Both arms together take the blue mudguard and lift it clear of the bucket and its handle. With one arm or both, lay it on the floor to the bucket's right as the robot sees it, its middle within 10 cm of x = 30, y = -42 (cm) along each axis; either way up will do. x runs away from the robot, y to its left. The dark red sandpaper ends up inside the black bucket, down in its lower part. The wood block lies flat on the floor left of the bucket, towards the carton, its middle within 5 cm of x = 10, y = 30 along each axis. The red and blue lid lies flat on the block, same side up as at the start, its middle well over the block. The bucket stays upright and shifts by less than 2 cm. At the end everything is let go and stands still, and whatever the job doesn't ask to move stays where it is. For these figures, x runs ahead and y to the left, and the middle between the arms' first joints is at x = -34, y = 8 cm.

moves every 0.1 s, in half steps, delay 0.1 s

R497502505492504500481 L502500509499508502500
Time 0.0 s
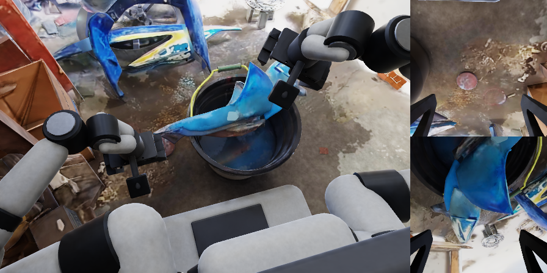C564 R545620349490594533411477539090e626593288 L462663313501600499404501472089e419601241

R490506514485508500481 L503498519499518502500
R480508528471520501490 L516494541501538504500
R474510535461528500500 L524490558502554509500e525520593
R473514541460534496500 L542484569504564509500e536474617
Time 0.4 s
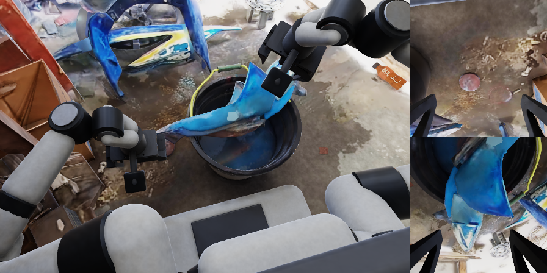C564 R543620353491598520416482551070e622587292 L463665316497600496401497490089e421606249

R472516538462536494500 L540472577506568516500
R473518534467540493500 L549466575508568519500
R475520533470544490500 L558472565507568520500
R478524529471546486500e417432540 L566476550509568523500
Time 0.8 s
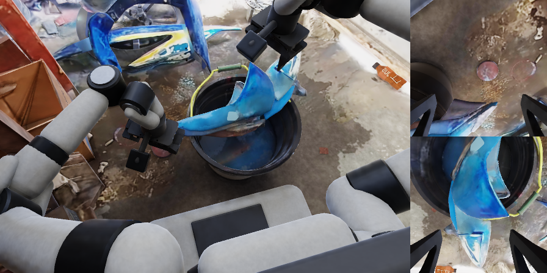C564 R538622361494600496433499574070e610575303 L472663327487599499407488536089e430600270

R480524530471546484500e410434537 L571476545512568526500
R482516530478544482500 L582478536515566529500
R480510530480540480500 L591474530516566527500
R487520519480534482500 L589474523518560525500
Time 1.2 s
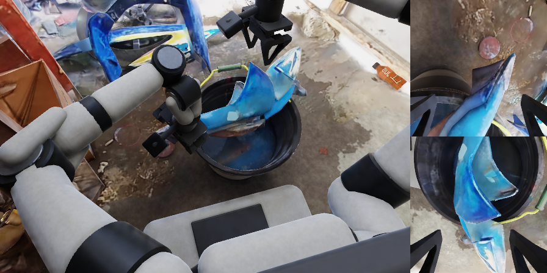C564 R534625367499598478461520590070e594565310 L486661334472595515436470571089e444590286

R492524514482530483500e428486523 L592474513519554523500
R494522507487520488500e447488515 L574480509519542522500
R496514507492512490500 L561486503516534517500
R493502502 L542486505514524510500
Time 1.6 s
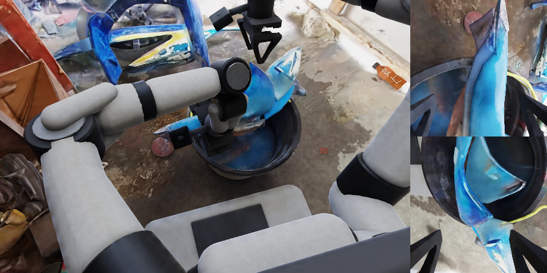C564 R533628369504594467480534592070e582563314 L502658336467587536468454583089e456583293

R499502504 L528490503509516506500
R500506500 L512494503505508503500e514480502
R500506500 L503496503e509480498
R500506500 L500496500
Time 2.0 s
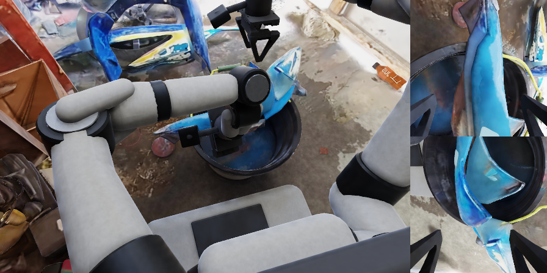C564 R533627370504594466480534592070e581562315 L506657337467584543478449583089e460581295

R502504501
hold
hold
hold
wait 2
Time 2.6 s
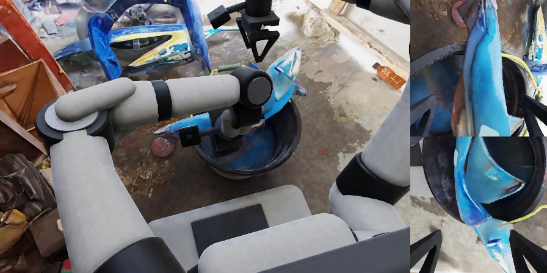C564 R533628370504594466481534592070e581562315 L506657337467584544479448583089e460580294

hold
R496512499 L494508507499498502500
R494522498 L488518515
R494544490 L477542525499496502500
R494560484 L472562528e486560507
R495560478 L475560526
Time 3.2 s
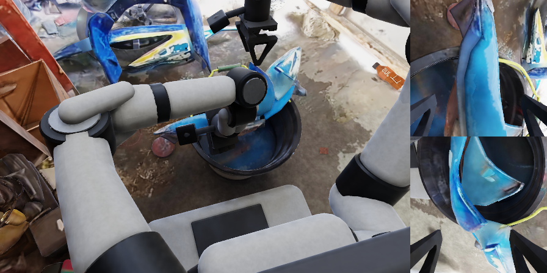C564 R532633369504594467483534593070e581564316 L503661341466582545478446581089e459584295

R498550483 L480550520
R499532489 L485538511
R498520491 L488526505
R498510493 L494514500
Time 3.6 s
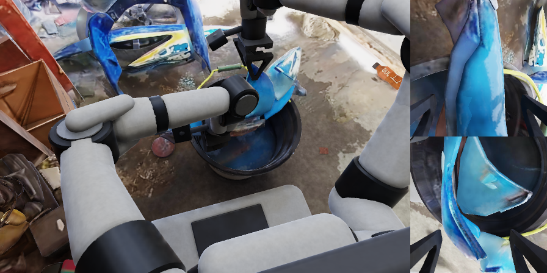C564 R532642367505594466482535592070e581567317 L500669346466583545478446581089e458592296

R497504495 L496506499
R497502497 L497504497e502494501
R497502497 L496502499
R497502497 L496502499
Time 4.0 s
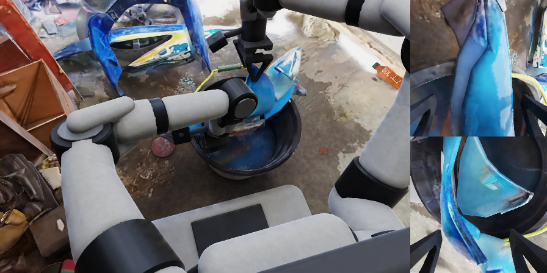C564 R532642367505594466482535592070e582567317 L500671344466583544478448583089e458593295

L497498503
hold
hold
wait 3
R500498500499500502460 L499500502500500500460
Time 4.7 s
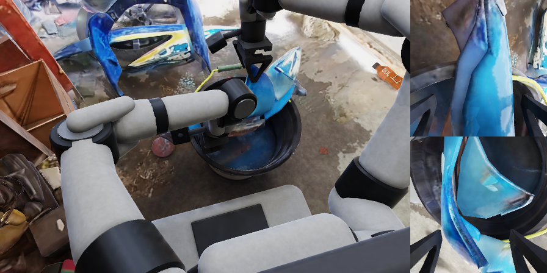C564 R532643366505594466482535592070e582567317 L499671345465583543478448582089e458593295

R500498500499500502460 L500498500500500500460
R500498500500500500460 L498498499500500500470e504480499
R500498500498500499465 L501500498501500498479e504482499
R501498498498500499477 L501498502501500498481
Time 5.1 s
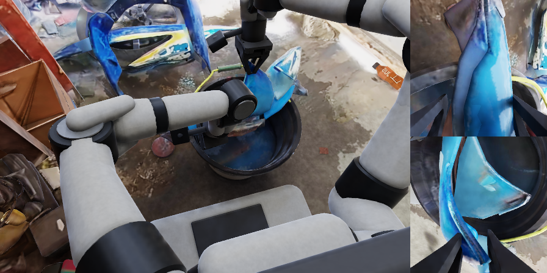C564 R532643367504594466482534592023e582567317 L499671344465583544478448582064e458591295

R500498500500500500480 L504498501500500500481
R498498501500500500481 L504498501500500500481
R498498501500500500482
R498484499500500500482 L501484502
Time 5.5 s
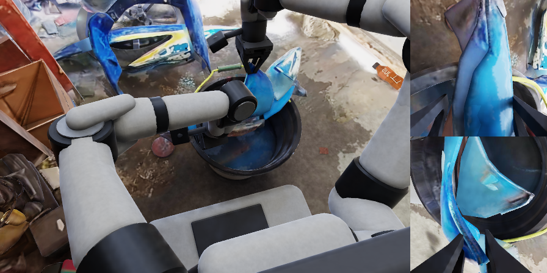C564 R532643366504594466482535592019e582567317 L499671344465583544478448582064e458590295

R498470499 L501470502
R498442499 L501440504
R498422499 L501420504e508418486
R498420501 L503418505e511412482
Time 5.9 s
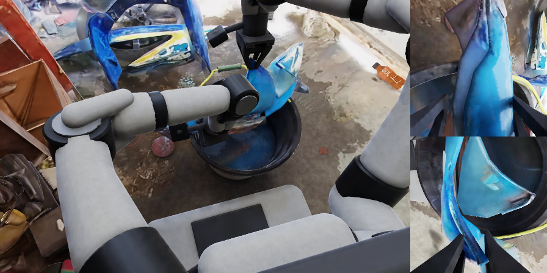C564 R532636366505593465483536592018e582565316 L499665344465583542478449583064e459586295

R499428502 L500424506
R499452502 L503448505
R500468500 L504466501
R500486500 L504484499e511468490
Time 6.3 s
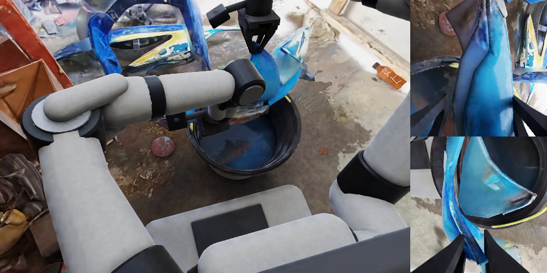C564 R532624366504594465483535592017e581560313 L498653345465583544478447582064e460574292

R500494500 L504490499e511470490
R499496502 L503494503
R499496502 L501494502
R499496504 L503496503
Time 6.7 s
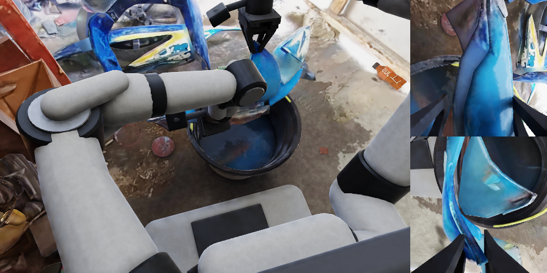C564 R532623366504593464483536592017e581560313 L499652344465583543478448583063e460571291

R499498504 L503496503
R499500502 L504496501
hold
hold
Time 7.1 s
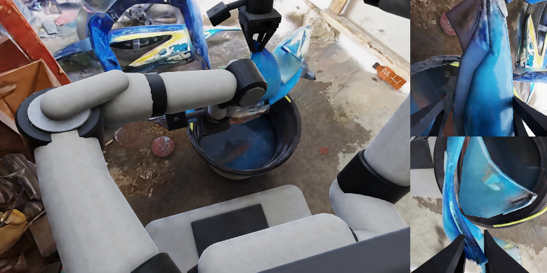C564 R532623366504593464483536592017e582559313 L498652344465583543478448582063e461571291

hold
hold
L502498501501500498527
L502496501501500498527
R502500501500500500487 L502486492500498500521e516462488
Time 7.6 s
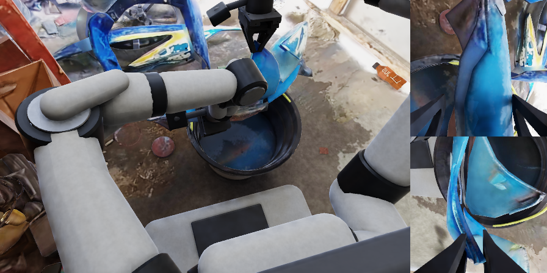C564 R532624366504594466482534592012e582559313 L499651345466583544477447582077e461569290

R502492492496502501493 L499484479e524448479
R500496500499502502494 L508446461498494501500
R501496502502502501494e493486494 L512420445499490498500
R499496502502500501495e491486494 L470466441502474494500
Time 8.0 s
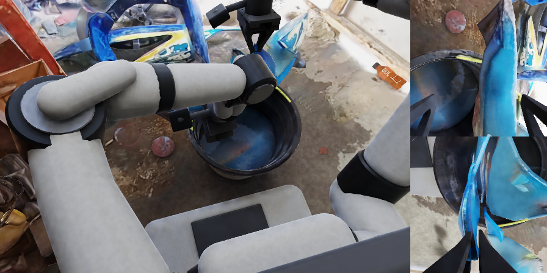C564 R532624366504593464482536592007e581559313 L502644339466584541475449582089e465560286

R499496502 L419522444502456492500e485452438
R516496496501492498495 L392576453498452493500e463498466
R533494492501486498495 L403586475503460490500
R566482484503472497495 L412596481503464490500
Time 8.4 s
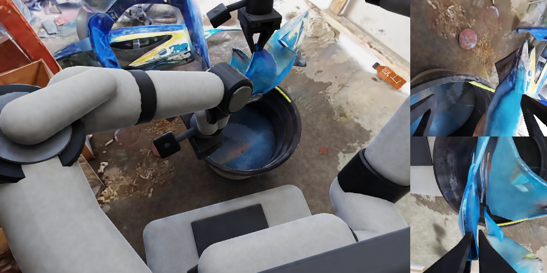C564 R533623365506594465479535591006e583558311 L490649330461586534452450572089e463553277

R590472478505460495495 L402610472498462493500
R608466474507454496495e578468440 L405602475495462497500
R611466471507450498495e580472432 L406596473491462502500
R612466473509448496495 L407598459482474512500e467572523
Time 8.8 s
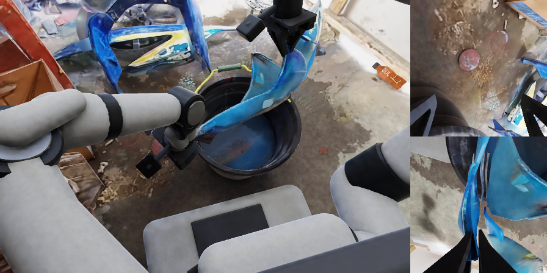C564 R553620360520594471454535582006e596555303 L473668328457587524433452557089e454562278

R605466476509444498495 L413604444473488518500e477580531
R610472475509442498495e570492423 L420610434468494519500
R610476475511442499495e568500421 L420608440472494520500
R602478483514440502495 L430606443473496518500
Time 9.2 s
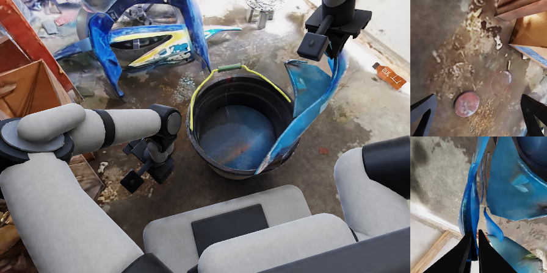C564 R578616356533593486427534559006e611554289 L455687320446584506432452555089e450576284

R592482489513436505495 L426606442472496520500
R585492499515436506495e504472437 L424606433470496519500
R585500506515438504495e497474448 L425604429471496517500e498612508
R581524521514442502495 L426596419469494517500e499612498
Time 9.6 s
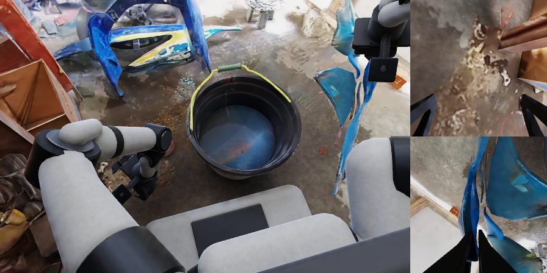C564 R598617355532594510407529523006e619555277 L439706311434575491437452561089e452594289

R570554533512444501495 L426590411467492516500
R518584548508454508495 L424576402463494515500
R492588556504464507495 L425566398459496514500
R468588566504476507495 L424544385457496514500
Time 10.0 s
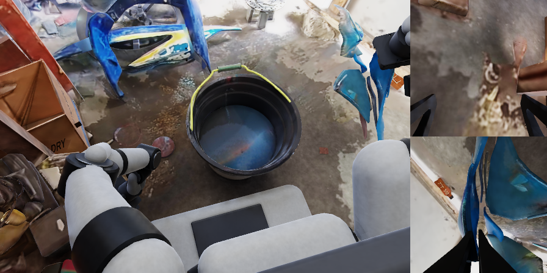C564 R611629363527592528405530491006e623562278 L422722297427563473439458567089e453614288

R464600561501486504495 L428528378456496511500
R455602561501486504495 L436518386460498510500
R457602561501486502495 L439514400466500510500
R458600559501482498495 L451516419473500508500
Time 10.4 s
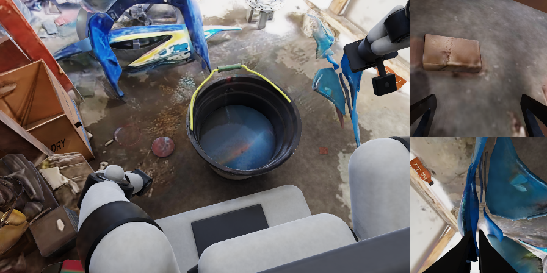C564 R605647378522591535406529482007e625582290 L407727276423548457441472575089e457627284

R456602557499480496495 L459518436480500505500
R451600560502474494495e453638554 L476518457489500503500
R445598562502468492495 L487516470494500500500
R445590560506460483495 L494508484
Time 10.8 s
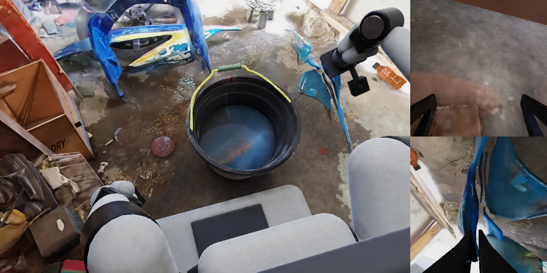C564 R601667391524588540413538469007e619606302 L399729266422540452441478578089e459635279

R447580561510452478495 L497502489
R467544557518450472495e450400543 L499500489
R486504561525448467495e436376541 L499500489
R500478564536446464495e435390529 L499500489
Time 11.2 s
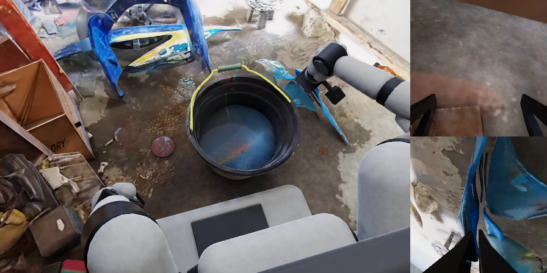C564 R591688398522584549432550446007e608605309 L399730266422540452441478578089e459636279

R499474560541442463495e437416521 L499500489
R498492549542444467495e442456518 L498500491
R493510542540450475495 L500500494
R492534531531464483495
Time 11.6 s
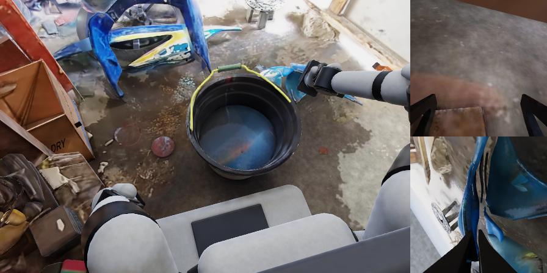C564 R593691407514561578471578445006e596595314 L399730265422540452441479578089e459637278

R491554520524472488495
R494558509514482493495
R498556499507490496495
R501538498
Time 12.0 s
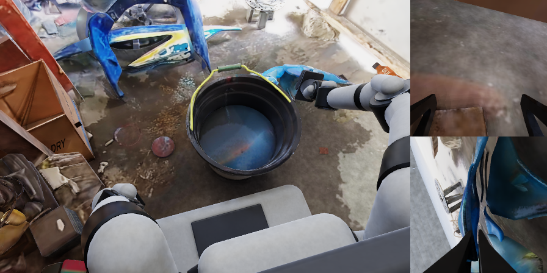C564 R590701410506551586482585451006e589602316 L399730265422540452441479578089e459637278

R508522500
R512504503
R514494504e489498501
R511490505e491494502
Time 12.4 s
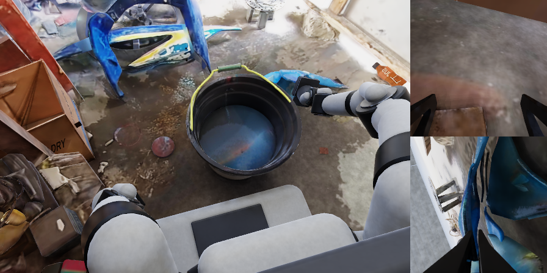C564 R590706409504551586483585451006e587608317 L399730265422540452441479578089e459637278

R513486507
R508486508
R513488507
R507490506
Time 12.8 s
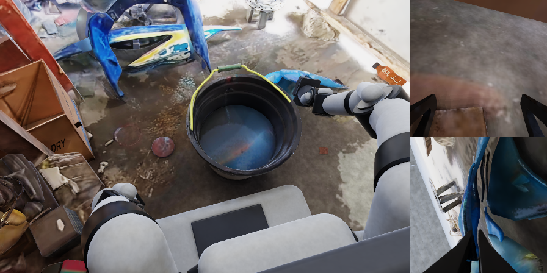C564 R590706409505550586483586451006e586607317 L399730265422540452441479578089e459637278

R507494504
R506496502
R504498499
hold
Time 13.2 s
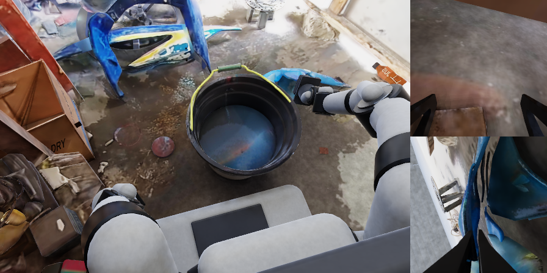C564 R590705410505550587484586452006e586607317 L399730265422540452441479578089e459637278

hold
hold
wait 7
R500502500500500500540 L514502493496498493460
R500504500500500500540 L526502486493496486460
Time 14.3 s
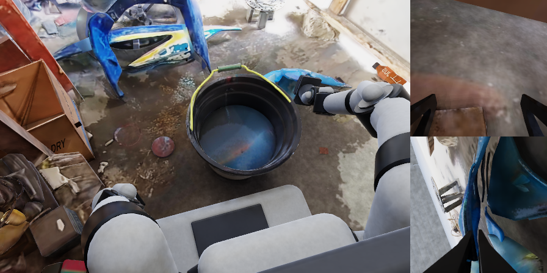C564 R591705410505549587484586452010e586607317 L399730265422540452441480578082e459636279

R501506498498500499540 L543504478491494477465
R497510495496500501527 L543498478492490475485
R493506480496500501514e494484500 L536500480493490478500
R494496467496500501506e502468501 L528502487496492483500
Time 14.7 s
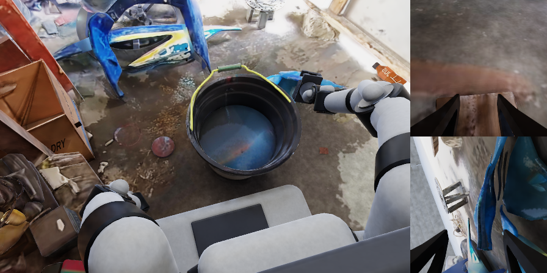C564 R593703410507548587484587453061e586604317 L409732260433549445435496576039e456632280

R488486441493500504500 L513510491498496491500
R493478424492504508500 L503516497499498496500
R523496405481520518500 L500520500
R557514399473534526500 L505522497
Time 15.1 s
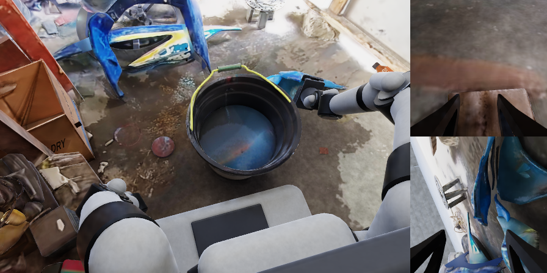C564 R590699400506552586478584451062e590595315 L410733259436551443433499574039e455631280

R564546420470540536500 L509516498
R563568442472542542500e551534478 L509512498
R556578452478544544500e544552482 L509510498
R555586440478546544500 L508510500
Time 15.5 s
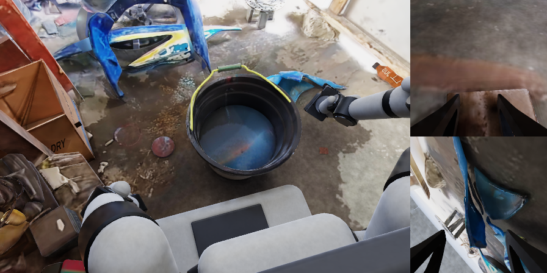C564 R602703389514566574444567451062e600593311 L409733259436551442432499573039e456633279

R552580429477548542500 L506510500
R543566431479550540500 L508510500
R523548427478550538500 L509510498
R515540419476550537500 L509510498
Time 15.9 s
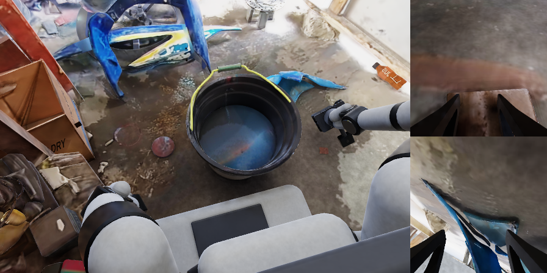C564 R613715379517579560414541470062e605599308 L409733259436551442432499573039e456633279

R504534404470546538500 L506510500
R502528397466546537500 L506510500
R498536404468540535500 L509510498
R494546418473534534500 L511510499
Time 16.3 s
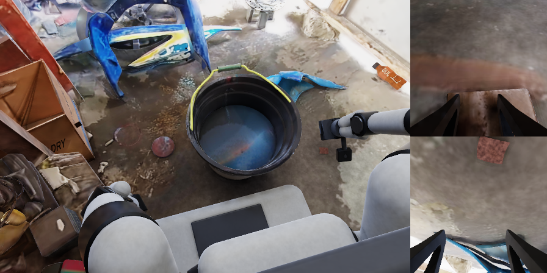C564 R615719364513591539401515498062e610598304 L409734259436551442432499573039e456633279

R493564432479520524500e513544491 L508510500
R496568451488512515500e505554495 L506510500
R494556466492504508500 L509510498
R495544470493500504500 L509510498
